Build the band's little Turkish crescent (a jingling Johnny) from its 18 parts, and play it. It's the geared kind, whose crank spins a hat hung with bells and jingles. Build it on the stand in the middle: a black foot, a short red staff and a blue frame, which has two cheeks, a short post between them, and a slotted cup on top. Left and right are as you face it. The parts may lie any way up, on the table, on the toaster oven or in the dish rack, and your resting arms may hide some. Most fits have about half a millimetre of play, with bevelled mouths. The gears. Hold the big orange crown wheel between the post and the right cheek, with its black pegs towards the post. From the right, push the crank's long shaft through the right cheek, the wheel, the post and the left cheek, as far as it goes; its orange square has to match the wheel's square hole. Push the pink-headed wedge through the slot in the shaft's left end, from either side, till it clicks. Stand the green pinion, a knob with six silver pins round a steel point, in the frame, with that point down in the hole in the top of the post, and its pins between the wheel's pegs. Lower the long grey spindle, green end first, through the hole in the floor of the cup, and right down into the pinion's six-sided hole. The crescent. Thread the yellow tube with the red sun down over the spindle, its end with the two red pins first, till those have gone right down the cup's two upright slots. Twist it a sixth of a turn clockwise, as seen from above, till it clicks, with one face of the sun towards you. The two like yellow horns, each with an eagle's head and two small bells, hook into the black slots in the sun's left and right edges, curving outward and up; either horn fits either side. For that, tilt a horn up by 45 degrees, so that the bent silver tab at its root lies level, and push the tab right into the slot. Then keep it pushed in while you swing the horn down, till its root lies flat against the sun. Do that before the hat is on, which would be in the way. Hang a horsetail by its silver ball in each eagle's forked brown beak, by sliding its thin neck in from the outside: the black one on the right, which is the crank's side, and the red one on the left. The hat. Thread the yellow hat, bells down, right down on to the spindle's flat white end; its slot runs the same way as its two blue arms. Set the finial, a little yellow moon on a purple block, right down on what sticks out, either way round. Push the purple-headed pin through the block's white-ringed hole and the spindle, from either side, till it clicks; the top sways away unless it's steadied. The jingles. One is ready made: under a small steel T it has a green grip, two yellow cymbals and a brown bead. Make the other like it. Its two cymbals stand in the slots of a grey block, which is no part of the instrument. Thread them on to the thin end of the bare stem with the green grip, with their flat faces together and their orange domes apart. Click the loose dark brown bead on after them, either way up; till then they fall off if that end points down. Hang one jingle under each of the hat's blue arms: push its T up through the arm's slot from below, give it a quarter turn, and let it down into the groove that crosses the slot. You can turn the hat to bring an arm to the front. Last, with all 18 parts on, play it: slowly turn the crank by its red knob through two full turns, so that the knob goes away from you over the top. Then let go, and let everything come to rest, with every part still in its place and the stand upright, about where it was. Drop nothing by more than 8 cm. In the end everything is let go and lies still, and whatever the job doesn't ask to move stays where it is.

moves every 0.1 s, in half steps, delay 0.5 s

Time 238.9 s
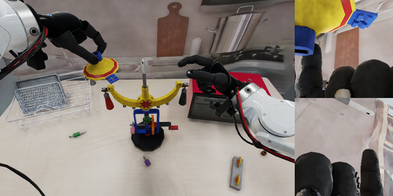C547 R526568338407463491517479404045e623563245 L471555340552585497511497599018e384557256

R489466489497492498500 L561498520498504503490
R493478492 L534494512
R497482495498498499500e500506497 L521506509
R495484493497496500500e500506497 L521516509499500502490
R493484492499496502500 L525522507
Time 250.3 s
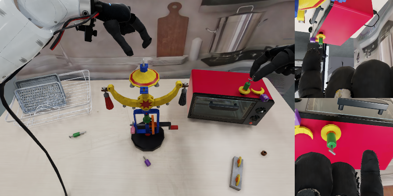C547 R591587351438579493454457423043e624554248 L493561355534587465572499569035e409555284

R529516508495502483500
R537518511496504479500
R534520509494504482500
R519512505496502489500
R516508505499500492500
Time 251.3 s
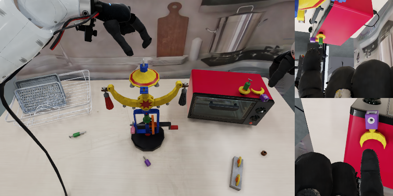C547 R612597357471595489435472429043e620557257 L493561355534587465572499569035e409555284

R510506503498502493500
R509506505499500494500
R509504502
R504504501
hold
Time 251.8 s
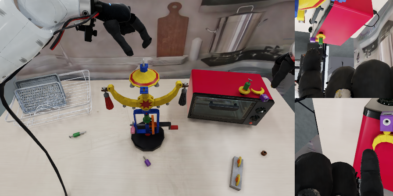C547 R616599358478597488432476431043e619557259 L493561355534587465572499569035e409555284

hold
hold
hold
hold
hold
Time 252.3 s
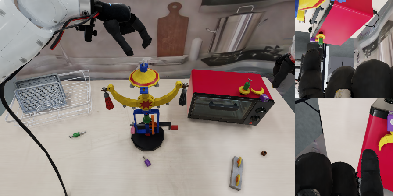C547 R617600359480597488432477431043e618557260 L493561355534587465572499569035e409555284

hold
R499510507498516493500
R499518514499532489500
R490524520499534489500
R497526520500534490500
R499528520500534490500
R502530520501536488500
R502532520504536488500
R502534517506534487500
R495530503506532487500
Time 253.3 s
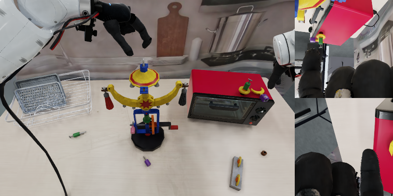C547 R618604362486599491417483447043e614559267 L493561355534587465572499569036e409555284

R485528490507528488500
R488528493505516494500
R492526497
R497524498501502498500
R497520498
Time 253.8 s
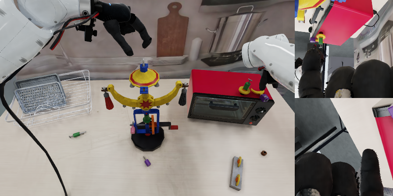C547 R618613366497600498402496479043e603561278 L493561355534587465572499569036e409555284

R496512499
R497510500
R497512500
R497516500
R497514500
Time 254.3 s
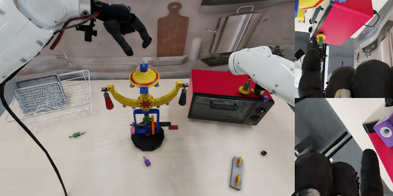C547 R617619364500600501401500486043e600563281 L493561355534587465572499569036e409555284

R496510502
R496504502499502502460e493514502
R496500502499502502460e494512501
R496504499500502503488
R496502499502500501489
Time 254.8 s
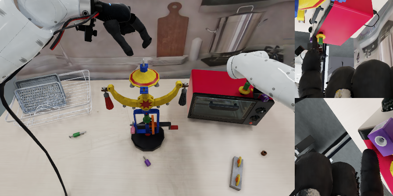C547 R617622364501600501401501486043e599565281 L493561355534587465572499569036e409555284

R496502499502500501489
hold
hold
hold
hold
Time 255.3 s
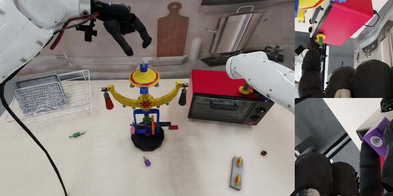C547 R617622365501600501401501487014e598566281 L493561355534587465572499569036e409555284

R498476499 L498500496504502501500
R500450500 L498500493510502500500
R502426507 L497500490510502500500
R503418510503498500490 L497502488507502501500
R501428508504496501490 L497500490506502499500
R498444516509490507490 L496502492508502499500
R494454521513482513490 L496502489511502499500
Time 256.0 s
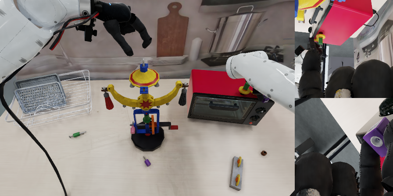C547 R616619364500600500401500487014e600565280 L493560354534589468573497569036e408555283

R486464524516478518490 L497504485513504500505
R477474525519476520490 L498504483513504500505
R468476521518476522490 L496504482513506500500
R462472516520476523490 L495506481513506500500
R450466509520478523490 L495508481512504501500
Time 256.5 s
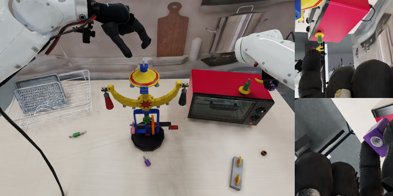C547 R615606365495600503402496482014e603558279 L493560352534590474574492567036e405557281

R440466501518480522490 L498508480512504501500
R458472502513486513490 L498506486509504502500
R460474496511488511490 L497506488507504501500
R445470492513488516490 L496506489510504500500
R438466492513488516490e507520485 L497508488510502500500
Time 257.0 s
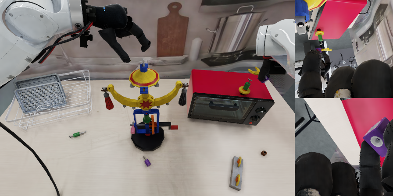C547 R606600370470594515412479459014e610560271 L492561348533593484576484563039e401559277

R436468490514488514490e503524487 L498508486507502501505
R435470489515488517490 L498506486507504501505
R436470488515488517490 L497506488509504502500
R464476494511492509490 L497506490506502502500
R461478495511492509490 L497506490504502501500
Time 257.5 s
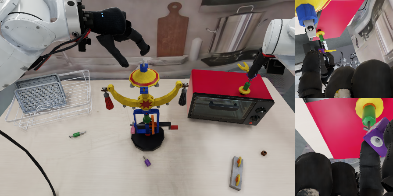C547 R593594368456588519420472447014e614562266 L491562346532594491578479559039e398561275

R445474492512490514490 L497506490507502501500
R436470490515488517490e492532494 L496506489509504502500
R437470493516488518490e489542494 L497508488509504502500
R434470494517486521490 L497508488510504500500
R447474493515488517490 L499508489507502501500
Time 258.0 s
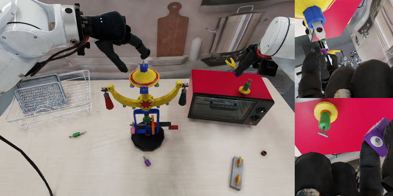C547 R577589365443579523430467436014e614567263 L491563343531595497579476556043e396562272

R448472495516488518490 L499508489507502501500
R440470496519486520490 L500508487509504502500
R454474497515488517490 L499508489507502501500
R455474495513488516490e476542499 L499508489507502501500
R447464493518488519490e469548501 L499510489509504502500
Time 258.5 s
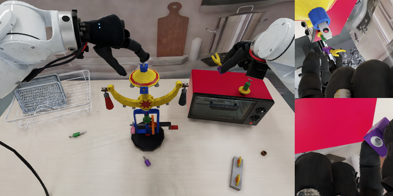C547 R562584363429567524442465426014e612574262 L490565341530595504581473552043e394563269

R449470493515490517490 L499508489507504501500
R452470493513490516490 L499508489507502501505
R445464489516490518490 L499510489509502502505
R445464489516490518490 L500510487509504502500
R443464488515490517490 L499510489509504502500
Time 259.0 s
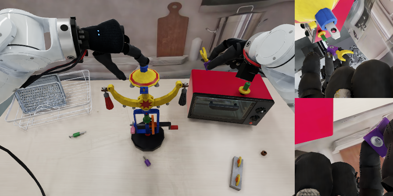C547 R547577360416549522459467415014e608584261 L490567338529595511582469547043e392565266

R442464487515490520490 L499510489509502502500
R438464484515488520490e452542503 L499510489509502502500
R438468484515488520490e448542502 L500510487509504502500
R437468486517488521490 L500510487509504502500
R442472487516490518490 L500510490509502502500
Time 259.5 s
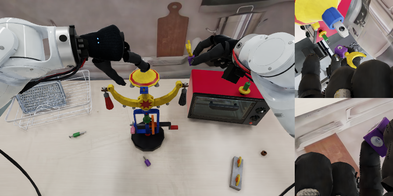C547 R534571358408535519471471409014e601592261 L490568336528594517584467543047e391566264

R442476490514490518490 L500510490510502500500
R442480490514488518490 L500510487510502500500
R451486492513490516490 L499508489507502501500
R470494496508494509490 L499506492
R476496499505494509490 L499506494504502501505
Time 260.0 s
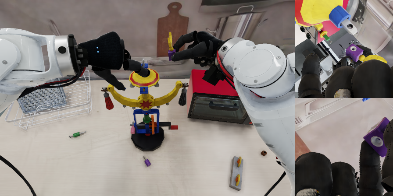C547 R518563354402517511485480403014e590601261 L490570334527593525585465538047e389567261

R476492501507496511490 L499506494504502501505
R477494500507496508490 L499504494504502501500
R480496499506496505490 L499504494
R484496500505498507490 L499504494
R486496502503498505490 L498504496502500501500
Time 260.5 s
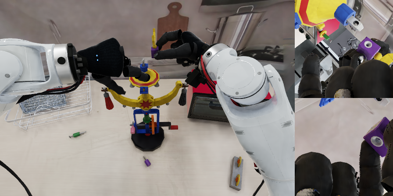C547 R506560351400502503497489401014e581607260 L490572332527591531586462534049e387567258

R487496500503496505490 L500504497504502501500
R487494500506496505490 L500502497
R489496501505498504490 L498504496
R493498502 L500502497
R499496502
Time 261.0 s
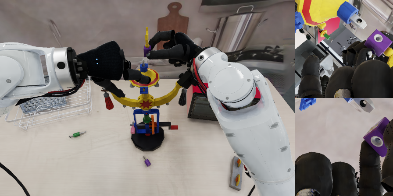C547 R501559351400496500501492400014e577609259 L490573331527590533587462532051e387567257

R499496502
R499496502
R499496502
R500496503
R502496501
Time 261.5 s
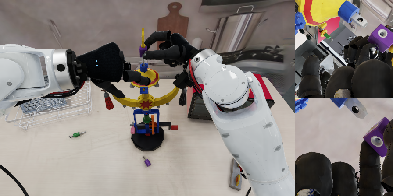C547 R499559351400494497503494400014e575610259 L490573331527590534587462531051e387567256

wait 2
R499508502497500498490
R497520500494500495490
R497526500497498495490
R500524500
R502524501
R500522500
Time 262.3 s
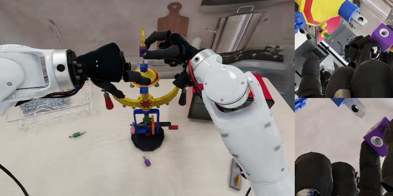C547 R499559351400494497503494400014e575610259 L490573330527590534587462531051e387567256

R500520500
R500516500
R502516501
R502518501
R502518501
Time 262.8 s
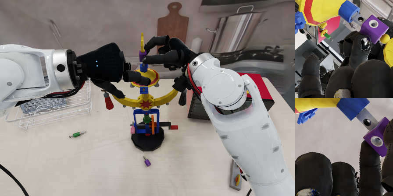C547 R498563351400496497504493400014e576610258 L490573330527590534587462531051e387567256

R500512500
R501506498
R501504498
R500504500
hold
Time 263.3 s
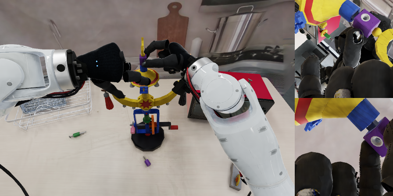C547 R498566351400496497504493400014e576611256 L490573330527590534587462531051e387567256

hold
R500502500498500499522
R500502500498500499522
R500502500498500499515
hold
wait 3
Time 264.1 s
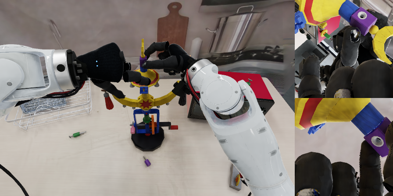C547 R498567351400497497503492400022e576611256 L490573330527590534587462531051e387567256

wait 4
R520500501 L498528486499498502500
R541502499 L497556475496498505500
R543502503 L500556472495500503500
R540502504 L501554476493498502500
R544500502 L499564476495496503500
R540502504 L499558479495498503500
R523502503 L501558480492498504496
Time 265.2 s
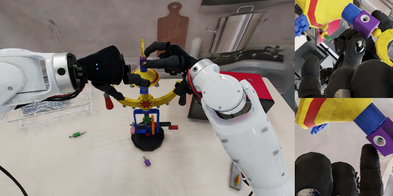C547 R501567351400497496504492400031e578611255 L490576329526590535587462532051e386567254

R509502502 L501564483493498505500
R504502501 L501560483495498503500
R504500501 L501560486493498502500
R504500501 L503568487495498503500
L503558490495498503500
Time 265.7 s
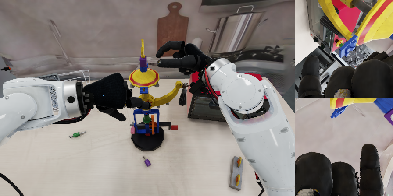C547 R510567351400497497504492400031e582610253 L489592324522592531587467536051e384569249

L503558490493498502500
L502566491493496505500
L501562488492496504500
L503560490493498502495e511528493
L503568490495498503495e513532493
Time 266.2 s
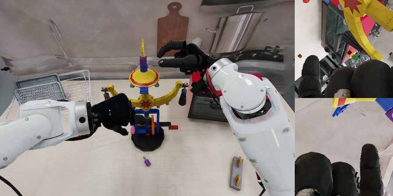C547 R511567352400497497503492400031e582610252 L490607320519594527587471539050e385573247

L503558490495498503500
R501500498 L503558490495496503500
L503566490493496505500
L501560488492498504500
R500500500 L502560491495498503500
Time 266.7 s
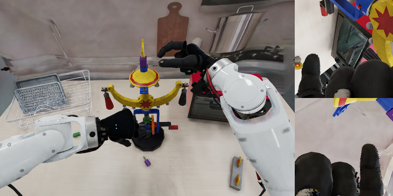C547 R511568352400497497503492400031e582610252 L490623318515596523587476543044e387577246

L502568491495496503500
L503560487493496502500
L503560490495496503494
L503560492495498503494
L501560488492498504500
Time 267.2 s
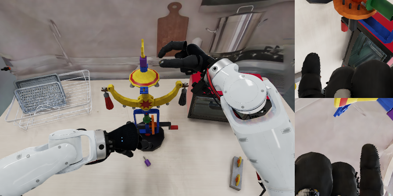C547 R511568352400497497503492400031e583610252 L490635316511597520587481546044e389582246

L501534496
L502528494
L501528496499498502500
L501532493
L502524497498500503500
